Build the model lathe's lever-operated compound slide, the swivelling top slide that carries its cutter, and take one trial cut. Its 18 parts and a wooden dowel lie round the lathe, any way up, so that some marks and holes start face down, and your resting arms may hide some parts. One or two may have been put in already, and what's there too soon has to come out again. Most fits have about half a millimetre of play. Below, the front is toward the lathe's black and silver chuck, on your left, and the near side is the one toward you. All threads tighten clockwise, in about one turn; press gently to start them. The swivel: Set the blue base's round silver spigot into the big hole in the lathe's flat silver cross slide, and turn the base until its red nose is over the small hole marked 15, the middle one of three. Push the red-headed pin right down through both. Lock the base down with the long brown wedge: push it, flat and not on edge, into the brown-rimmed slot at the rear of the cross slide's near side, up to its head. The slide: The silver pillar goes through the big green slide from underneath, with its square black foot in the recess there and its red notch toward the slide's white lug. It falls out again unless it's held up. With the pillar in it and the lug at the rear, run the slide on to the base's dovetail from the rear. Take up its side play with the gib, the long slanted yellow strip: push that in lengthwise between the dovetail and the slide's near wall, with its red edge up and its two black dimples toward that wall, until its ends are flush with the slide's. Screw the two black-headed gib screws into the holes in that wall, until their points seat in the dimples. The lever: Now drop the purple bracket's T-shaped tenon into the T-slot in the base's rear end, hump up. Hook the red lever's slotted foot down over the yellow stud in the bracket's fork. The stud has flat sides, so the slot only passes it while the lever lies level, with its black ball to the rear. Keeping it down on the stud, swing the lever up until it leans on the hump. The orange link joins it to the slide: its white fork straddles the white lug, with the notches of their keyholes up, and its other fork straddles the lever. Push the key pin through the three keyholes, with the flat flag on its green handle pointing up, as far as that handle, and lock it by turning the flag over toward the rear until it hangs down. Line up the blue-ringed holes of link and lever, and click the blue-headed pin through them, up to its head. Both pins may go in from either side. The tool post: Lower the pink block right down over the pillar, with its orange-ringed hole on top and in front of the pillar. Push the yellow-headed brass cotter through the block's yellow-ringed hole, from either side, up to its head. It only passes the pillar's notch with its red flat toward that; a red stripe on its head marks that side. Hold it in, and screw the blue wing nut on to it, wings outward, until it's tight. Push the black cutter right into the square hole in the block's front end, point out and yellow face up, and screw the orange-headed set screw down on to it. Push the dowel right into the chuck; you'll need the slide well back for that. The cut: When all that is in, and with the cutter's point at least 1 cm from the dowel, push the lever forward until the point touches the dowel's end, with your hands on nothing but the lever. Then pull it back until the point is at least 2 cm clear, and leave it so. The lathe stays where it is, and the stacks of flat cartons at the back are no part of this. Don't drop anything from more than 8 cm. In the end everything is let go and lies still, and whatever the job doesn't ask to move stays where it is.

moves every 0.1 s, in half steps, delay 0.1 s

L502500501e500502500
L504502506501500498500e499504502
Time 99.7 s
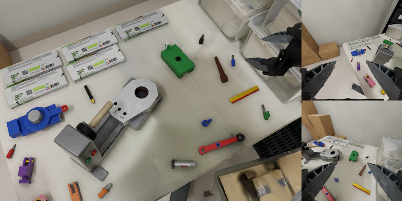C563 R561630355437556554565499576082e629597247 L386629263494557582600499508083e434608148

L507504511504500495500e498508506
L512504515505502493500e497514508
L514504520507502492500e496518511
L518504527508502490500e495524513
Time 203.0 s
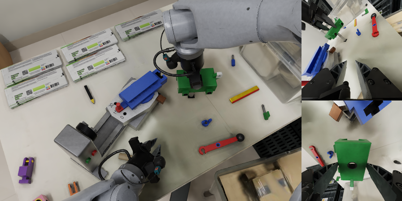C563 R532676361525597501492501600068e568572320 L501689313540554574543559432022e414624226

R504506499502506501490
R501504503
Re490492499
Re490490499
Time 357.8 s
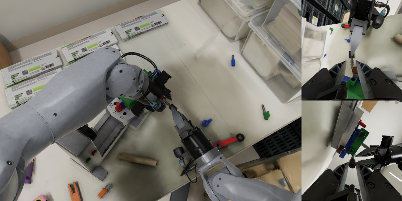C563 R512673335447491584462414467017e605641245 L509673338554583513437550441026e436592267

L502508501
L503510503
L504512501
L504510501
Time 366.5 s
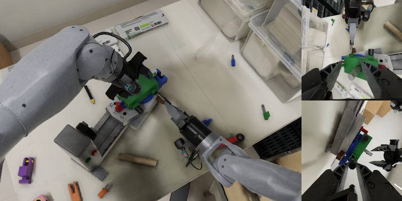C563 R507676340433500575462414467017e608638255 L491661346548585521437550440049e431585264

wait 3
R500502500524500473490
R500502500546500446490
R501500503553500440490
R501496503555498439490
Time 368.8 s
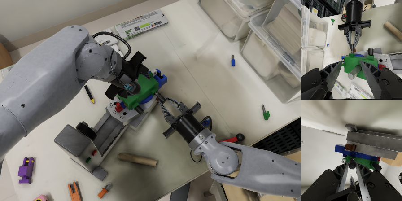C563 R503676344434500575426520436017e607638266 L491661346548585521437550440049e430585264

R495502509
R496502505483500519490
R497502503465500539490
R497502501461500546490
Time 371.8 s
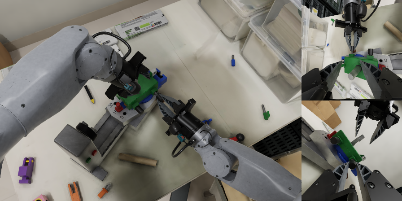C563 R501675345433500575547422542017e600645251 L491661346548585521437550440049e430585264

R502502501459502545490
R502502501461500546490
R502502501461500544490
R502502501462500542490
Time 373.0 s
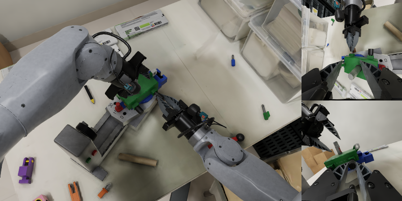C563 R502675346434499575567543560017e594649244 L491661346548585521437550440049e430585264

R501502498461500544490
R501502498461500544490
R501502498462498542490
R501502498462498542490
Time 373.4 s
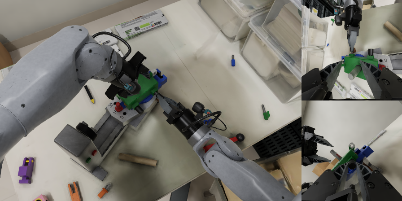C563 R502675346434499575547577542017e591650241 L491661346548585521437550440049e430585264

R501502498461500544490
R501502498461500546490
R501502498461500544490
R501502498461500544490
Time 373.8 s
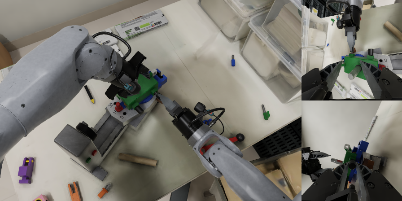C563 R502675346434500575518597517017e587651238 L491661346548585521437550440049e430585264

R499502497461500544490
R499502497461500544490
R501502498461500544490
R501500498461500544490
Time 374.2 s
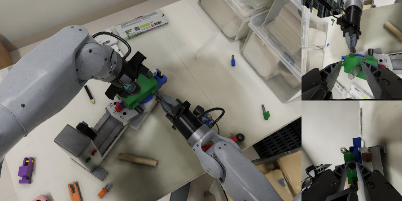C563 R502676346434500575486598488017e582653234 L491661346548585521437550440049e430585264

R499500497461500544490
R501502498461500544490
R501502498461500544490
R501500498461500544490
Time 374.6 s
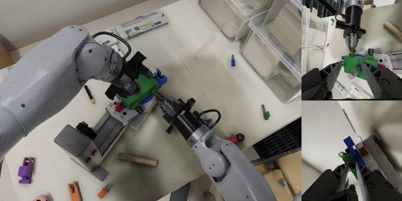C563 R501676346434500575455581461017e577653231 L491661346548585521437550440049e430585264

R501500498462500542490
R501500498479500524490
R501500498495500507490
hold
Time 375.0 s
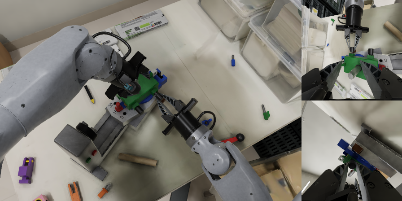C563 R501676346434500575439559447017e574654229 L491661346548585521437550440049e430585264

hold
hold
R501500498502500501520
R501500496504500501520
R501500496533502467515
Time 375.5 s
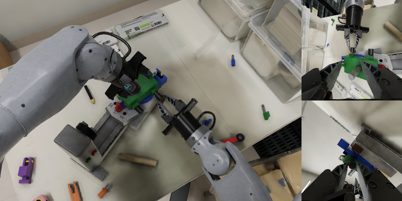C563 R501676346434499575439559447026e574654229 L491661346548585521437550440049e430585264

R501500498560502430500
R499498497568500420500
R501496498570500421500
R499498497570500421500
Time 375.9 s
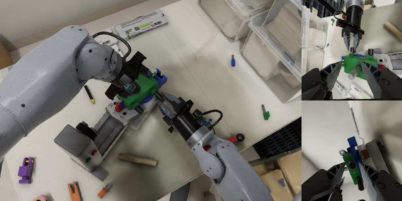C563 R502676346435499576478596483035e577653231 L491661346548585521437550440049e430585264

R499500497570500421500
R499498497570498421500
R496498499569498418500
R496498499571500419500
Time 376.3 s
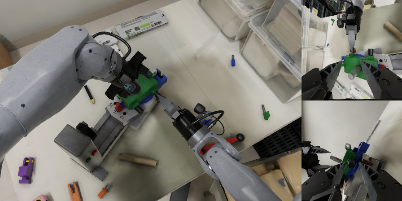C563 R502676346435499576538586534035e584652235 L491661346548585521437550440049e430585264

R496496499570500421500
R496496499570500421500
R498496499570500421500
R498496499570500421500
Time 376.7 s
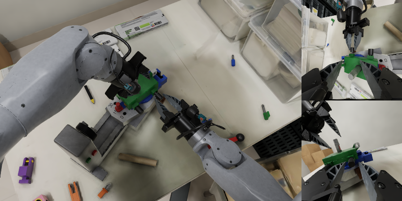C563 R502677346435499576574522564035e589651240 L491661346548585521437550440049e430585264

R498494499570500421500
R498494499570500421500
R498496499570500421500
R498496499570500421500
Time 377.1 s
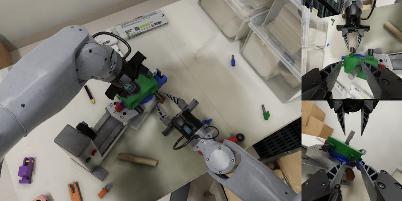C563 R502677346434499575563444554035e594649244 L491661346548585521437550440049e430585264

R497496501570502421500
R497496501573502419500
R496494499570500421500
R498494499539498456496
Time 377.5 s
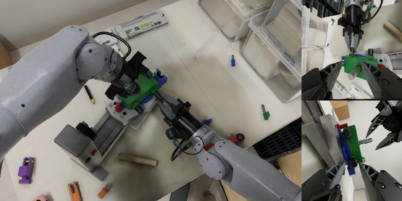C563 R502677346435499576512401510035e598647248 L491661346548585521437550440049e430585264

R498494499510498491500
hold
hold
hold
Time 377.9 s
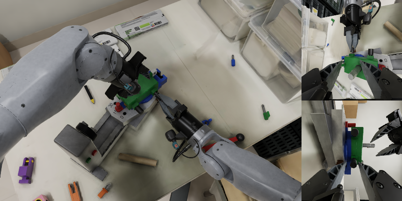C563 R501676345434499575501400499032e599646251 L491661346548585521437550440049e430585264

hold
R498496499500500500468
R498498499500500500468
R500502500500500500482
R500502500500500500483
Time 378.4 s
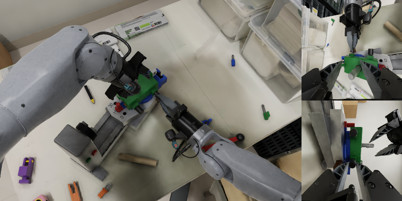C563 R501676346434498575501400499017e599646251 L491661346548585521437550440049e430585264

R500502500500500500483
hold
R499502502
R499502502479498522490
R499500502458498547490
R498500499452500553490
R498502499452500553490
R500502500451500555490
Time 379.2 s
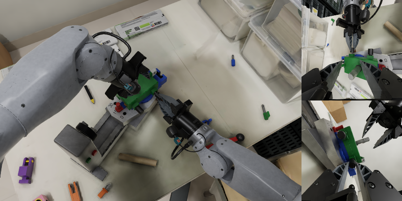C563 R501676346434499575532409526017e597647248 L491661346548585521437550440049e430585264

R500500500453500556490
R500500500454498554490
R500502500452498553490
R500502500452500553490
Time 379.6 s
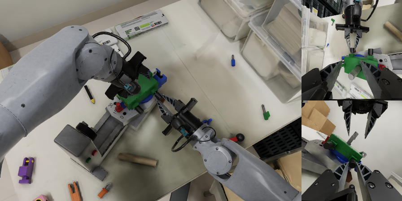C563 R501675346434499575563444554017e594649245 L491661346548585521437550440049e430585264

R500500500454500554490
R500502500454500554490
R500502500454498554490
R500502500454498554490
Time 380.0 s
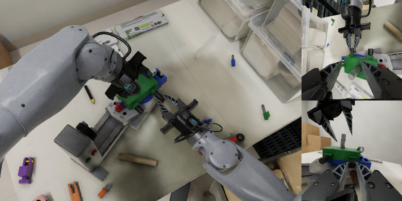C563 R501675346434498575575495566017e591650242 L491661346548585521437550440049e430585264

R502502501454500554490
R502502501452500553490
R500502500452498553490
R502502501452498553490
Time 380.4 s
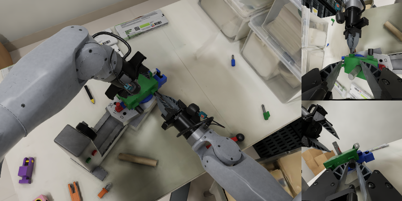C563 R501675346434498575565548559017e588651240 L491661346548585521437550440049e430585264

R502502501454500554490
R500502500454500554490
R502502501452500553490
R502502501452500553490
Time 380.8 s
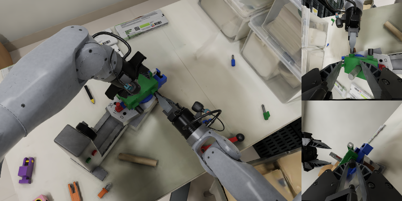C563 R501675347434498575537586535017e584652236 L491661346548585521437550440049e430585264

R502502501453502556490
R502502501453502556490
R500502500451500555490
R500504500451500555490
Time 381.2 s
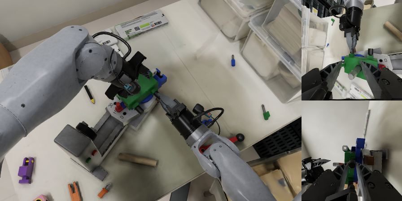C563 R501675347434498575498600501017e578654232 L491661346548585521437550440049e430585264

R500504500452500553490
R500502500452500553490
R500502500451500555490
R502502501453500556490
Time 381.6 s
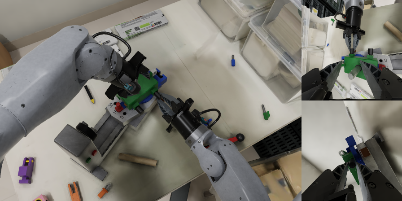C563 R501676347434498575459585466018e572654229 L491661346548585521437550440049e430585264

R499504502454500554490
R499504502473500529490
R502504501494502506490
hold
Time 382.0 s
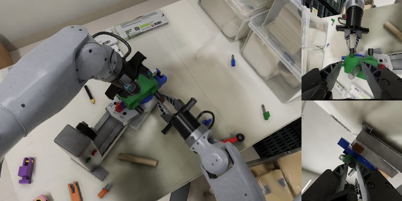C563 R501676347434498575439559448017e567654227 L491661346548585521437550440049e430585263

R502504501
R502504501
R502504501
R502504501
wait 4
R502504501
R502504501
R502502501498500499514 L487492476496484499500
R500502500498500499512 L473484450493468495500
R500500500498500499509 L477486458495480496500
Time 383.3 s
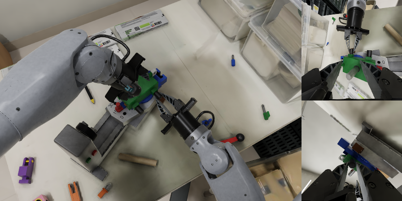C563 R501676347434498575439559448023e567654227 L490660343547585523443549434049e427584261

L478484459495480496500
L474480448493468495500
L480484461497478497500
R510498489 L480484461495480496500
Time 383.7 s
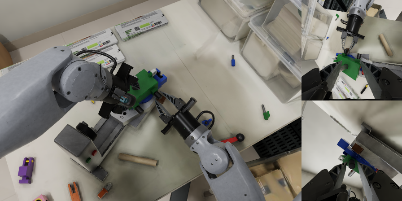C563 R500676347434499575439559447027e567654227 L484657334544585528457547423049e418581252

R521500476 L474480448492470493500
R519504481 L477484462495478496500
R521504482 L478484460497478497500
R523500476 L474482448494470494500
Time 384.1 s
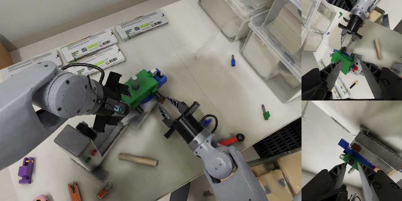C563 R503676343434499575439559447027e569653224 L480655326541585531473545415049e411580243

R519502481 L477486462495480496500
R511500493527502471500 L477486462495478496500
R504498499552502442500 L471482450493468495500
R503500499535500459500 L477486462497478497500
